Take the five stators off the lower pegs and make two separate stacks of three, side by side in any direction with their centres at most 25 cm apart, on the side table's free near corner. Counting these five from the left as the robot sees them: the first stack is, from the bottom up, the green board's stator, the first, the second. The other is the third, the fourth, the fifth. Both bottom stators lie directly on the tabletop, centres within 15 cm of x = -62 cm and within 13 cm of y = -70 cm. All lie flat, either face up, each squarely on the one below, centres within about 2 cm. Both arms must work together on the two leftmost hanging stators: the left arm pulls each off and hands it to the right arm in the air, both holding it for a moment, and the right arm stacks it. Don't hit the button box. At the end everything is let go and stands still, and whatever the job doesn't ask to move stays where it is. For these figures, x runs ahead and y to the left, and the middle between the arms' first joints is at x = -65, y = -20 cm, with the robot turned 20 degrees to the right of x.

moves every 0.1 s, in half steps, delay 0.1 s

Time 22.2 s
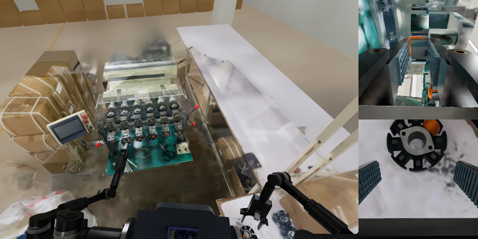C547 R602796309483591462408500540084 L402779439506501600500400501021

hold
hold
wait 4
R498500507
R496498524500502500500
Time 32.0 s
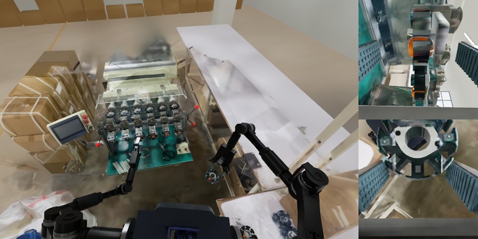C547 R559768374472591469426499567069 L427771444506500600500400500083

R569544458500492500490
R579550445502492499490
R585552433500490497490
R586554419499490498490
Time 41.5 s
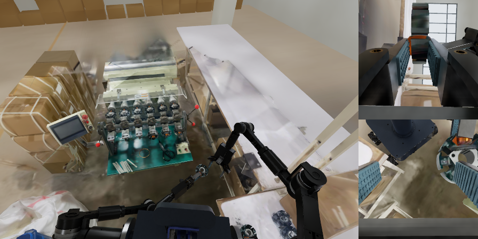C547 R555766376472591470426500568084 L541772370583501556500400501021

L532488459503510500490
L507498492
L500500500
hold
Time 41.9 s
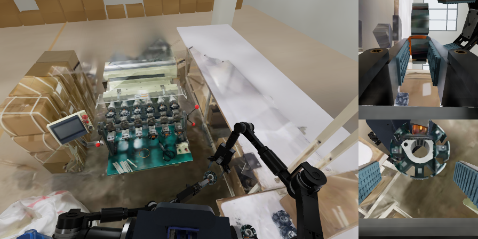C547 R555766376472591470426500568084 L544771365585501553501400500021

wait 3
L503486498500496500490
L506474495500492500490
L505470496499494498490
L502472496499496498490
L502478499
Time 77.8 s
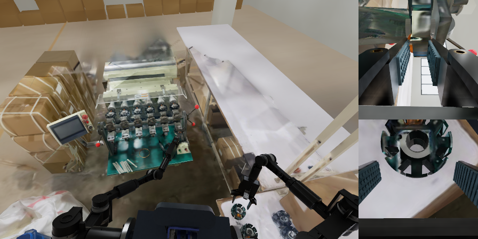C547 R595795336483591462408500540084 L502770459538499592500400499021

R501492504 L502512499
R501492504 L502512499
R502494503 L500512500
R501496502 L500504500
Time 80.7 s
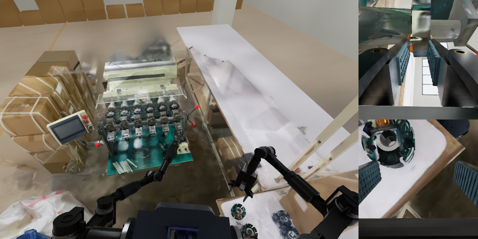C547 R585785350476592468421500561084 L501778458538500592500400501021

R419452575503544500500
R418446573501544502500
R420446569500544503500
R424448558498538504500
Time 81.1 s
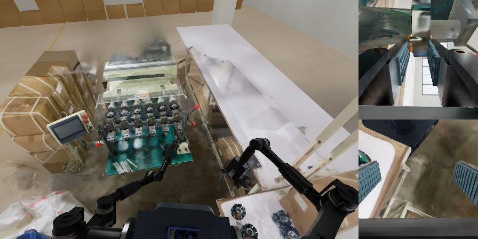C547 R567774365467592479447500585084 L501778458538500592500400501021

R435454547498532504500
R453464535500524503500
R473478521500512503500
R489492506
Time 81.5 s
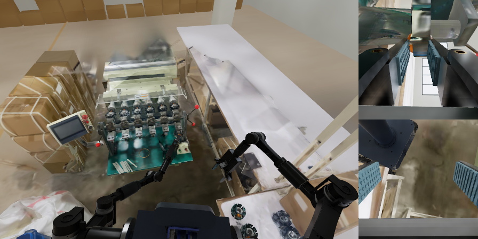C547 R557766373461591485463500593084 L501778458538500592500400501021

hold
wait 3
L509502493500502500490
L529512469500508503490
L553526438497514502490
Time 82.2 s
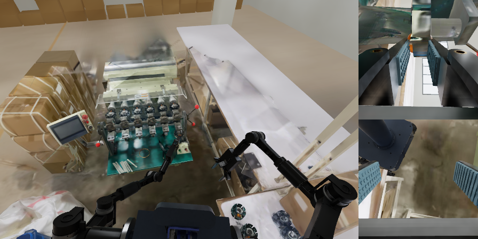C547 R557766373461591485463500593084 L506780454542501591501400501021

L572534407495520504490
L585534379495526504490
L591526354495530504490
L590514337497532502490
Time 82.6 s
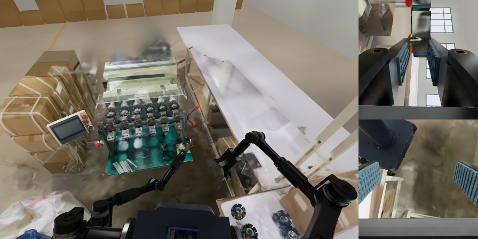C547 R557766373461591485463500593084 L523786430557505582504400503021

L585500325497534500490
L576484319499532498490
L563470325500530497490
L550458335502526496490
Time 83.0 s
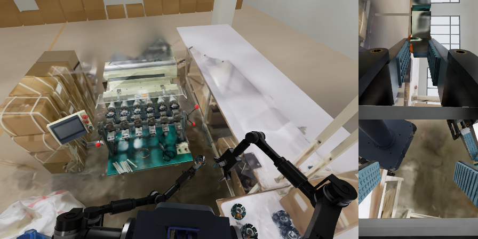C547 R557766373461591485463500593084 L542781387577504564503400502021

L536454356502522496490
L525456380502518496490
L517462412502514496490
L507478451500508497490
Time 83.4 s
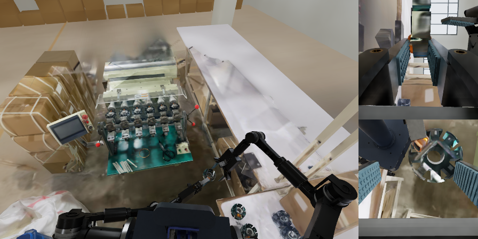C547 R557766373461591485463500593084 L547772365584501554501400500021

L502492483
hold
hold
hold
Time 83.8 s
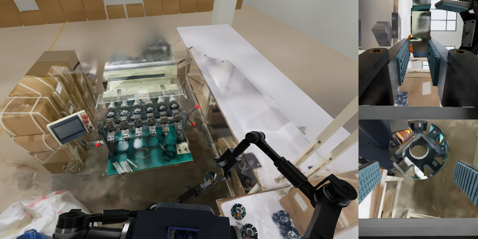C547 R557766373461591485463500593084 L547771363585500553500400500021

hold
L499488498
L498476497
L499472498
L500474500
L500480500
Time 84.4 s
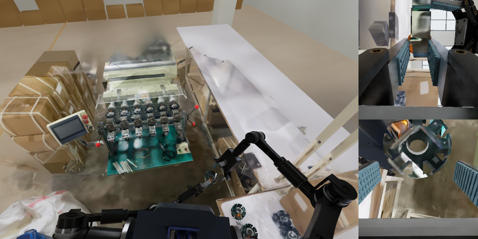C547 R557766373461591485463500593084 L547765362585500553500400500021

L498486501
L500492500
hold
hold
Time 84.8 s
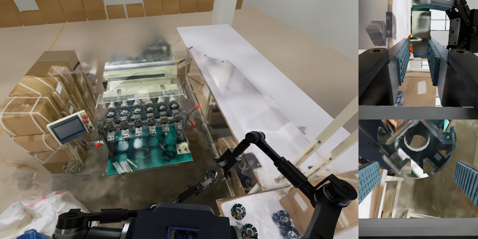C547 R557766373461591485463500593084 L547764362585500553500400500021

hold
hold
R500500500500500500460
R500500500500500500460
R500500500500500500460
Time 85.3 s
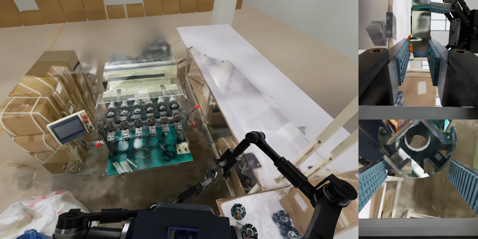C547 R557766373461591485463500593066 L547764362585500553501400500021

R500500500500500500460
R500500500500500500460
R500500500500500500460
L500500500500500500540
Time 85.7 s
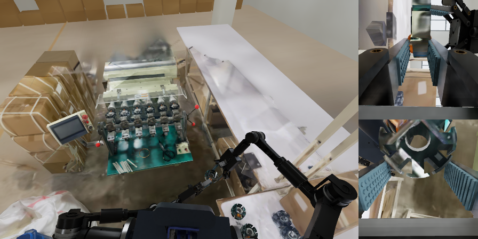C547 R557766373461591485463500593066 L547764362585500553501400500021

L500500500500500500540
L500500500500500500540
L498500501500500500540
L500500500500500500526
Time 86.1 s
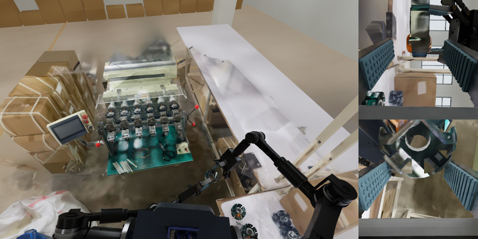C547 R557766373461591485463500593066 L547763362585500553500400500068

L500500500500500500516
hold
hold
hold
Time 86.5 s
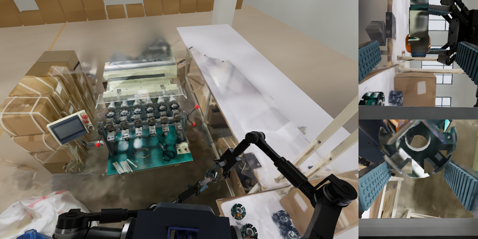C547 R557766373461591485463500593066 L547763362585500553500400500083

R505504496502498499490
R520516484502490499490
R541530468502478496490
R557542452502470496490
R568548441502464496490
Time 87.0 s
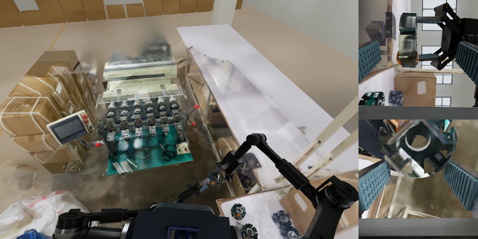C547 R566773366466592480446498584066 L547763362585500553500400500083

R578552431500460497490
R581552422499456498490
R581548418497456500490
R576542419497458500490
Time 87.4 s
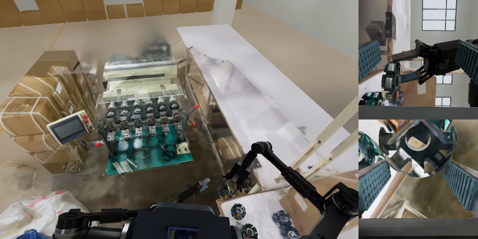C547 R583784349476592470421499561066 L547763362585500553500400500083

R568536425496462501490
R556528435496468501490
R543520451496476501490
R525510470497486500490
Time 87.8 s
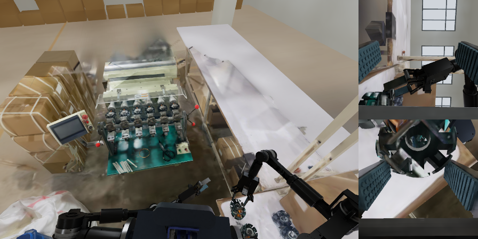C547 R593789337482591463409500542066 L547763362585500553500400500083

R508504488
hold
hold
hold
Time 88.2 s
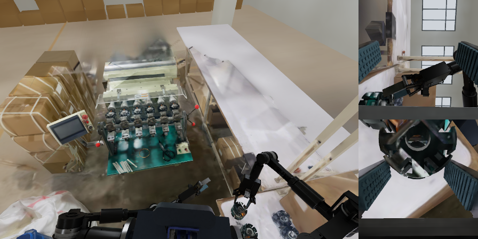C547 R594789336483591462409500541066 L547763362585500553500400500083

hold
R500502500
R501506502
R501508502
R502508499
R500508500498500501490
R500508500
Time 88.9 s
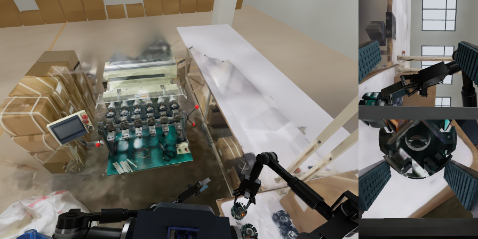C547 R595791336483591462409500540066 L547763362585500553500400500083

R500506500500500500520
R500502500500500500520
R500500500500500500519
R500500500500500500509
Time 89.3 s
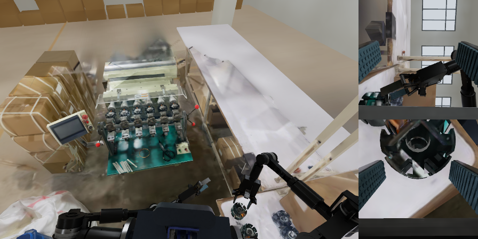C547 R595791336483591462409500541084 L547763362585500553500400500083

R503480508
R508462517
R511440527
R515424534
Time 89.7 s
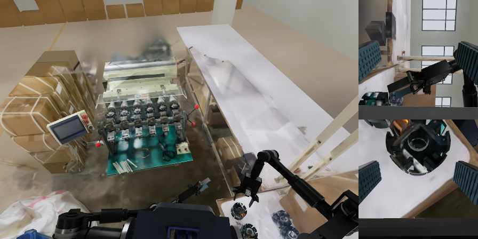C547 R597782340483591461409500540084 L547763362585500553500400500083

R513428533
R511440527
R508456519
R506470513
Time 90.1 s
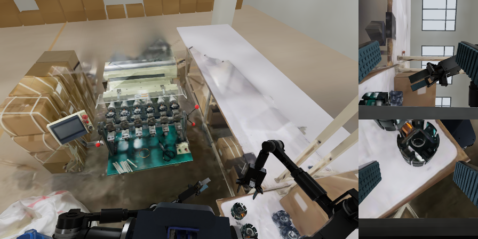C547 R599771344483591462409500540084 L547763362585500553500400500083

R503486508
R500498503
hold
hold
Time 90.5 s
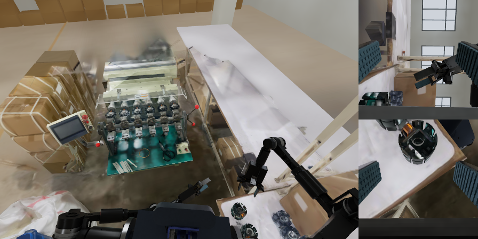C547 R599769345483591462409500540084 L547763362585500553500400500083

hold
hold
hold
hold
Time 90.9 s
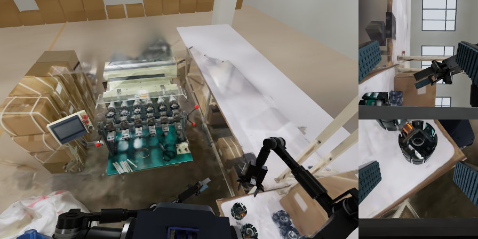C547 R599769345483591462409500540084 L547763362585500553500400500083

hold
hold
hold
hold
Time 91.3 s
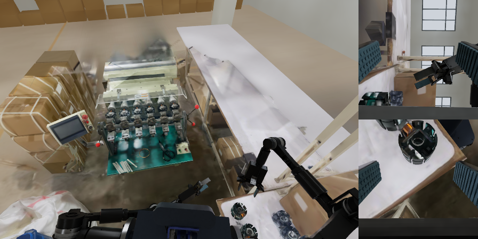C547 R599769345483591462409500540084 L547763362585500553500400500083

hold
hold
hold
hold
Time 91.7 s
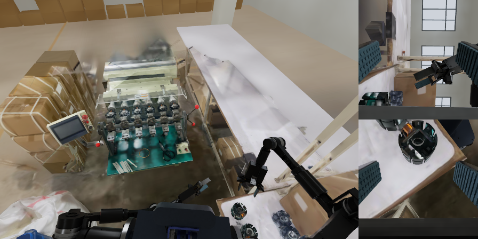C547 R599769345483591462409500540084 L547763362585500553500400500083

done
